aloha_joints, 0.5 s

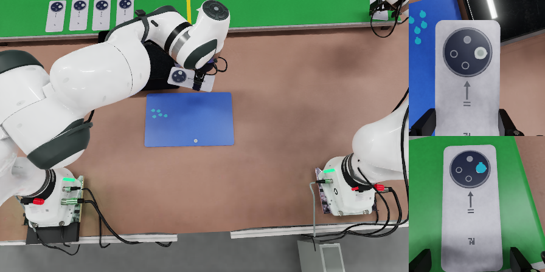R joints -15 40 -8 -101 26 158 -33, 683 -807 61, 33 -6 -94, -17 -99 0, 90. L joints -94 37 41 -98 -20 120 -121, 350 -7 131, 1 14 -99, 96 -26 -2, 73. Camera -158 -8 1029, 31 -1 -95, -4 -100 0
[-1.645, 0.642, 0.712, -1.711, -0.353, 2.102, -2.115, 0.82, -0.270, 0.693, -0.140, -1.766, 0.448, 2.756, -0.568, 1.00]

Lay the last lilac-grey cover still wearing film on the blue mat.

[-1.563, 0.597, 0.720, -1.780, -0.301, 2.192, -1.781, 0.67, -0.288, 0.726, -0.121, -1.726, 0.448, 2.759, -0.573, 0.89]
